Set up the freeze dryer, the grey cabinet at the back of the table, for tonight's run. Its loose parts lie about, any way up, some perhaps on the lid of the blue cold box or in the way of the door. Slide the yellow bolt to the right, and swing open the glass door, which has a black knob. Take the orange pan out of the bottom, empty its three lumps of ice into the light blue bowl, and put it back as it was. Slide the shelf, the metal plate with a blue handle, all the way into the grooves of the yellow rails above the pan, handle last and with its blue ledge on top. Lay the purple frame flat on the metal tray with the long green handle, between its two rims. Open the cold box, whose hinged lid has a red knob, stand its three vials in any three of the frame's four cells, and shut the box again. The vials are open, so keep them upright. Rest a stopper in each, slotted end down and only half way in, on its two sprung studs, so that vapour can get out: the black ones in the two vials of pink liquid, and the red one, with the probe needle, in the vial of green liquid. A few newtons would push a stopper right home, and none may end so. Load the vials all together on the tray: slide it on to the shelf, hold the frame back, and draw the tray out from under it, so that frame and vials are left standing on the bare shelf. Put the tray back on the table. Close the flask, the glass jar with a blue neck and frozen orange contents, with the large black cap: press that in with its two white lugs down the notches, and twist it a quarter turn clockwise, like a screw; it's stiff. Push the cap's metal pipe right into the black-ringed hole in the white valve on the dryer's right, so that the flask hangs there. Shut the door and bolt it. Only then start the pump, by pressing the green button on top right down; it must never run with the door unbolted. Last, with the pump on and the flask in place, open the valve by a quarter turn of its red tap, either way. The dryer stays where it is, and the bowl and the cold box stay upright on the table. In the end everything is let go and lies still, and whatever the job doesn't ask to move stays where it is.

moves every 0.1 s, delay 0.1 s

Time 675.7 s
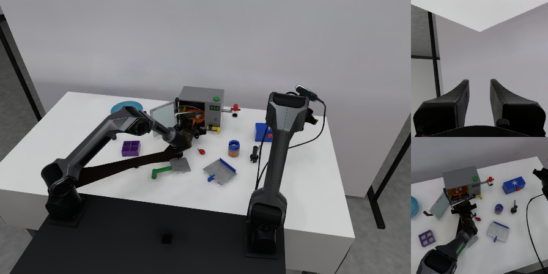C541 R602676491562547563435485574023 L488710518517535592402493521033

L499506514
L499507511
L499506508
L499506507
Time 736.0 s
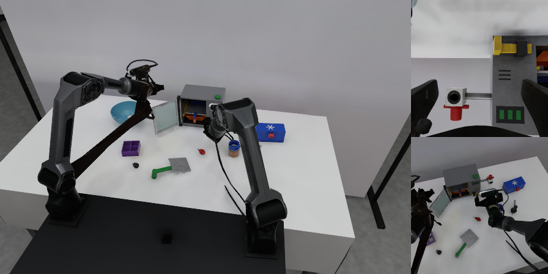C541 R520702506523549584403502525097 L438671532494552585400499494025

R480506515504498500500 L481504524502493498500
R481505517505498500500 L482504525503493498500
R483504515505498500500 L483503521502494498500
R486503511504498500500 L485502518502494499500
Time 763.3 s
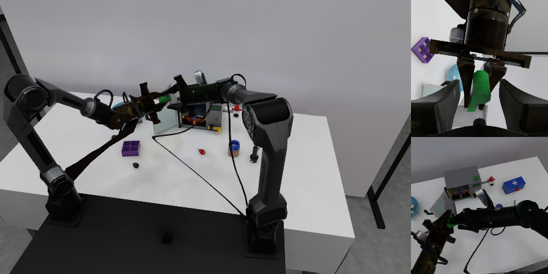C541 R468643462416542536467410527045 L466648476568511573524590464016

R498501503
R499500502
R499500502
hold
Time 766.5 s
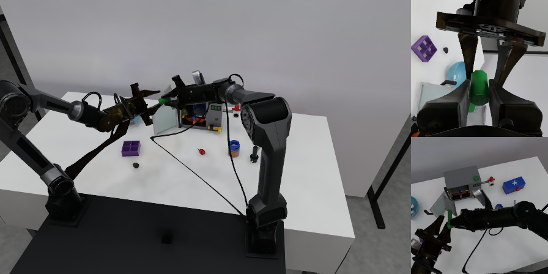C541 R467643462417543537465410527020 L460645470568509573526590465036

L494505491
L494505491
L495505492
L497506494
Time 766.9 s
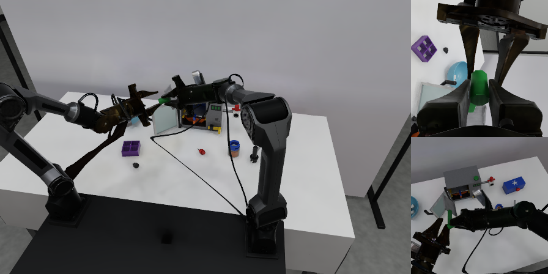C541 R467643463417543537465410527020 L458644468568509573526590465036

L499506496
L500506497
L500506497
L500506497
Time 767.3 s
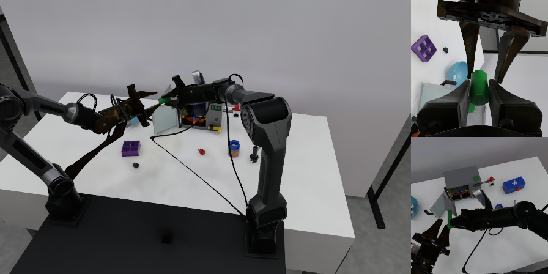C541 R467643463417543537465410527020 L458645468568510573525590465036

L499505498
L500503499
hold
hold
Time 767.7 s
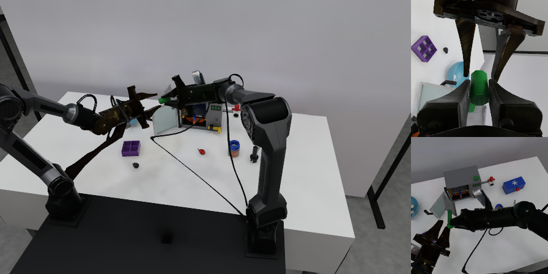C541 R467643463417543537465410527020 L457646467568511573524590464036

hold
R499513499497498495490 L489495508500496499500
R497526498494496489490 L477490517501492498500
R496535497492494485490 L468487524502489498500
R495540497491494483490 L464484528503487497500
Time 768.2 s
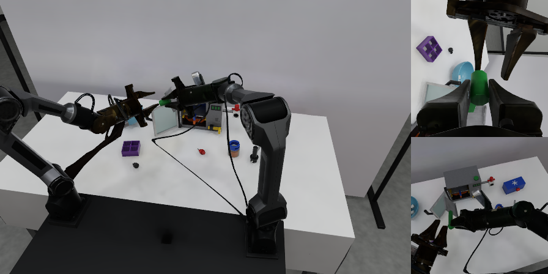C541 R467648462420550533458414529020 L452644470563510577527590466036

R496535497492495485490 L470486524503489497500
R496536498492495483490 L475486521503490497500
R496540498493495481490 L477484520503491497500
R496545498493495478490 L484486515503494497500
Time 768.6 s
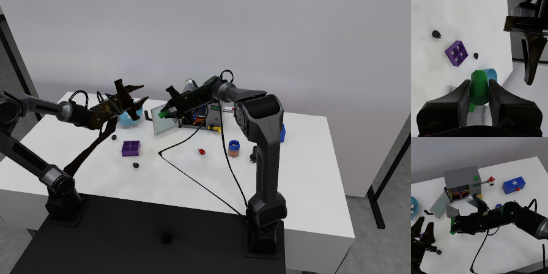C541 R465659461429566523442426533020 L443642476554508584532590471036

R497547497494496476490 L491489510503496498500
R497547498495496475490 L496492505502498498500
R498546499497497475490 L498492503
R498546500499497475490 L499493503
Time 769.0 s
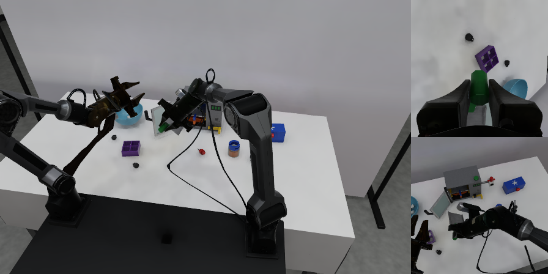C541 R464674458447584514423446533020 L441641478552507585533590473036

R499545500500498475490 L499493503
R499544501502498476490 L499493503
R499544501504499476490 L499494503
R499543502506498476490 L499496502
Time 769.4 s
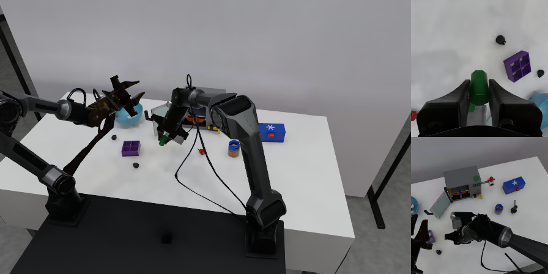C541 R463688456470595513410468530020 L441639478552505585534590474036

R499542502507498476490
R499542503509498476490
R499541503510497477490
R499539504510497481490
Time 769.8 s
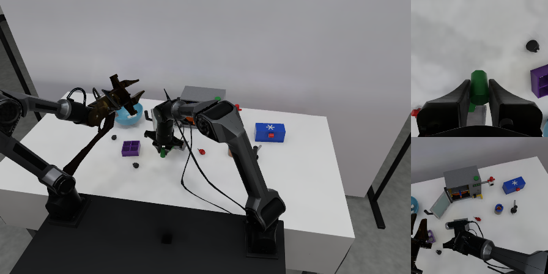C541 R462701455495598519404490524020 L441639479552504586535590475036

R499535504509498486490
R500529505507499490490
R499519507506499494490
R498515507505499497490
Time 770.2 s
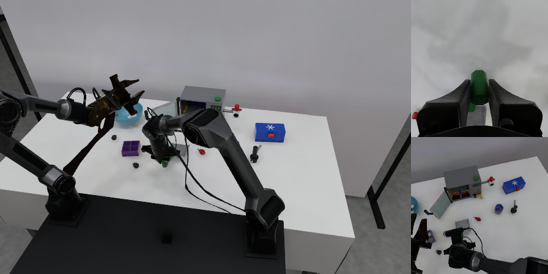C541 R462711454509596525402503522020 L441639479552504586535590475036

R496513507504499500490
R496513507503499501490
R497513506
R498513505
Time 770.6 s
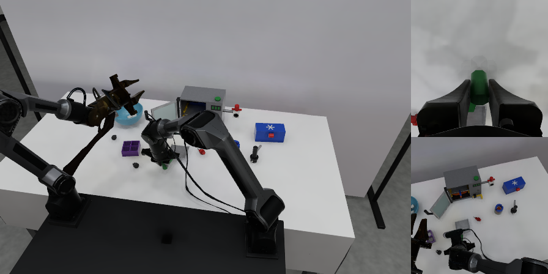C541 R461714455508596527402502521020 L441639479552504586535590475036

R499510504
R500510504
R499511504
R500511504
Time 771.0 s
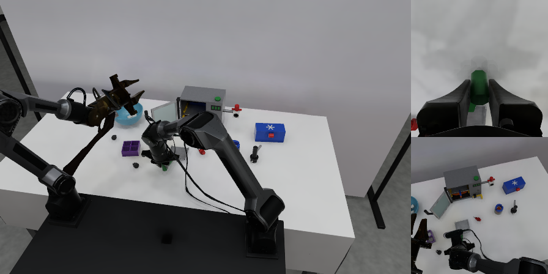C541 R461716455508596527402502521020 L441639479552504586535590475036

R500510503
R500507503
R500506503
R500505502
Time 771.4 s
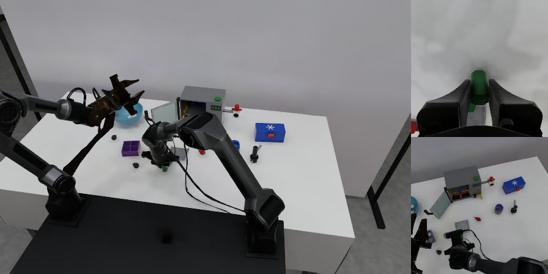C541 R461717455508596527402502521020 L441639479552504586535590475036

R501505502
R501505502
R501504501
R501503500
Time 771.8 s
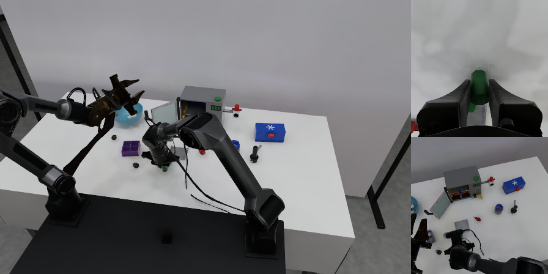C541 R461718456508595529402502521020 L441639479552504586535590475036

R501502499
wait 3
R501501499500500499520
R501501499500500499520
R500501499500501500516
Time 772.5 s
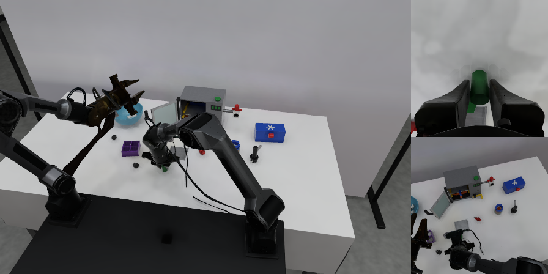C541 R461719456508595529402502520036 L441639479552504586535590475036

R499498501
R499497501
R499497501
R499497501
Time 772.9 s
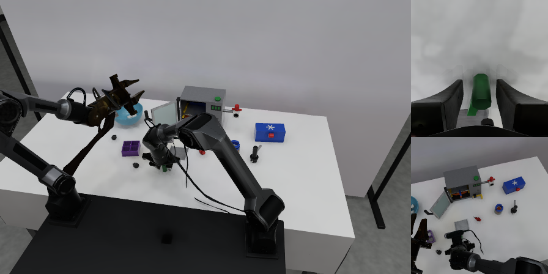C541 R461719456508595529402502521038 L441639479552504586535590475036

R499497501
R499497501
R499498501
R499498501
R499498501
R499498501
R499498501
R499498501
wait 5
R500490498 L497510501499501508506
R500479496 L494520502498501516506
R505470498500501500500 L493529502496502522509
R512466500499503499500 L493533502496503526506
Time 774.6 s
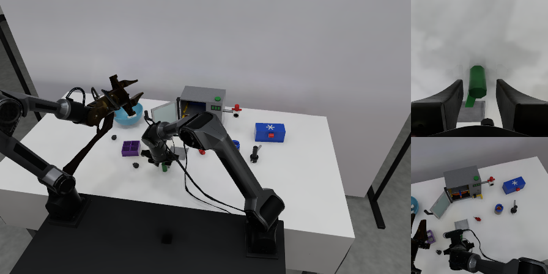C541 R460713456507595531402500521038 L439642480550511586525593474043

R524473508499506499500 L494531501496504524509
R533481517499509500500 L495529501496505522506
R536488522499510501500 L496526501496504519500
R539492522499511500500 L495528501495505520506
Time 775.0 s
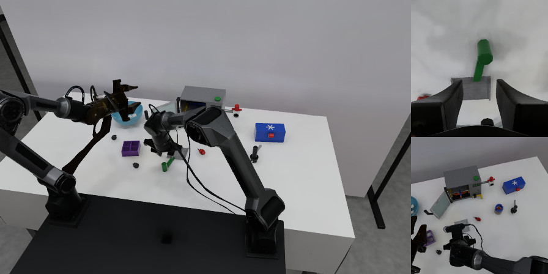C541 R467704462507595532404498528038 L437650480549525583502595470052

R539493521499511500500 L494530501495505522506
R530495514499508500500 L495524500496505517500
R526496511499507500500 L495526500495506519506
R523497510499506500500 L494528501495506520506
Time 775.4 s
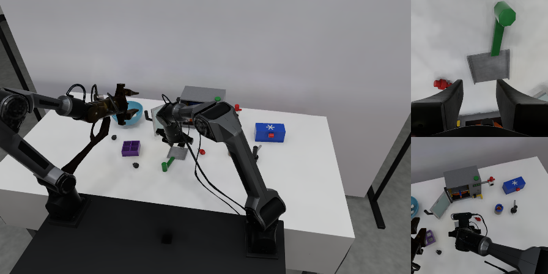C541 R476701468509594532407496537038 L435656481547538580483593466059

R518500506499504500500 L492532501494508524509
R513502502498503500500 L491534501493508525506
R507503498 L491534500492509525509
R505504497 L491534500492510525506
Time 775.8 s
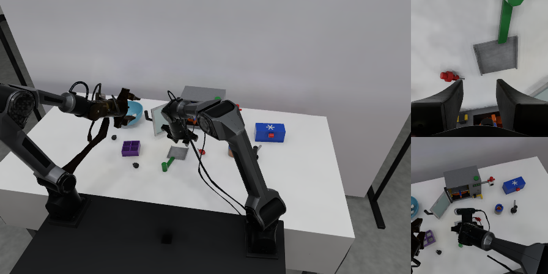C541 R479700471510594532409495541038 L433665482542553573458583464070

R504504497 L490534500491510523509
R504504497 L490534500491511523506
R504503497 L490533499491512522508
R504503498 L490533499490513522506
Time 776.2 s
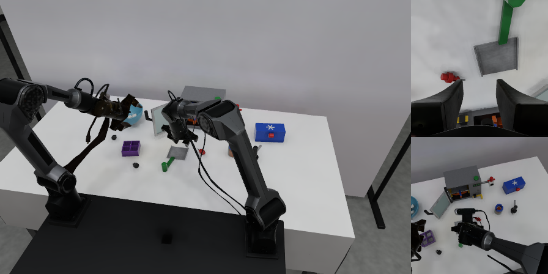C541 R479700470510595531409496541038 L431674483536568564436568463081

R503502499 L489533499489514521509
L489533499489514521506
L490533498488514519508
L490532497488514519506
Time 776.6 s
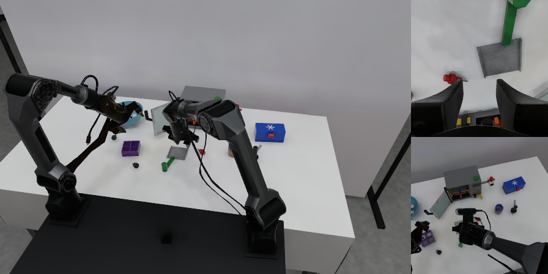C541 R480701470510595530409496541038 L429683485528581551418548468091

L489532497488516519505
L489531497488516519500
L488531497487516518500
L488530497487516518500
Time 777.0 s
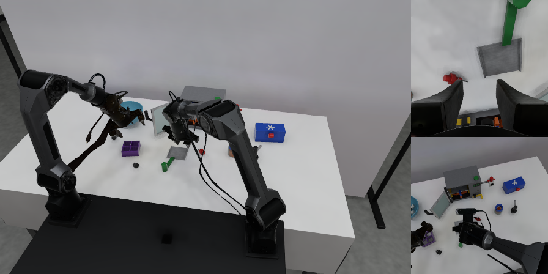C541 R480701470510595530409497541038 L427692486520591537407529479095

L491521496491511513500
L491519496492510512500
L492518496492510511500
L492518497491510510500
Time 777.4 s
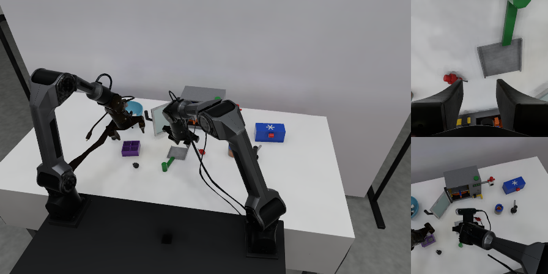C541 R480701470510595530409497541038 L425699487512595528402516488095

L493514495493508508500
L494512495494506507500
L494511495494505507500
L493511496494506507500
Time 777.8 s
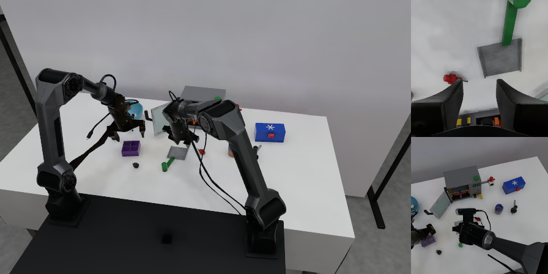C541 R480701470510595530409497541038 L424703487508597522400509495095

L493511495494506507500
L494511495494506507500
L494509495494505506500
L495506495495504505500
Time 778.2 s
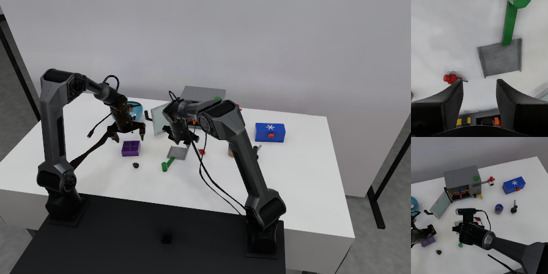C541 R480701470510595530409497541038 L423705487504598517400504501095

L496504495496502503500
L496502495497501502500
L497502495498501502500
L497502495498500502500
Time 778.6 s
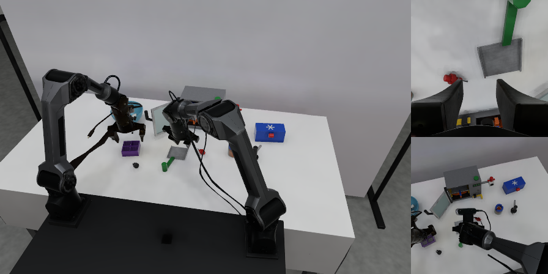C541 R480701470510595530409497541038 L423706487503599516400502503095

L498502495
L497502496
L498501497
L499501498
